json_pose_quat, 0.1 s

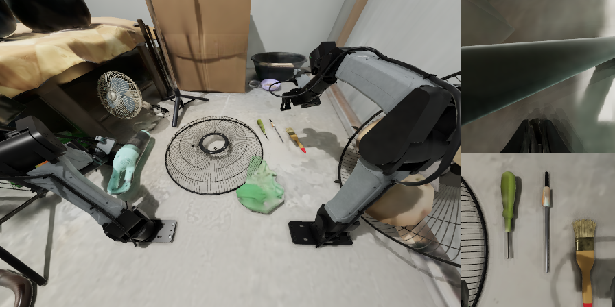R 456 -269 224, 50 11 -86, 22 -98 0, 98. L 360 654 16, 78 33 -53, 3 -87 -50, 11. Camera -69 -3 548, 62 2 -78, 1 -100 -1
{"right": {"position": [0.456, -0.269, 0.224], "rotation": [0.031, -0.958, -0.104, -0.267], "gripper": 0.098}, "left": {"position": [0.360, 0.654, 0.016], "rotation": [0.238, -0.870, 0.096, -0.421], "gripper": 0.011}}

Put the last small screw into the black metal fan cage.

{"left": {"position": [0.365, 0.659, 0.014], "rotation": [0.266, -0.874, 0.088, -0.397]}}
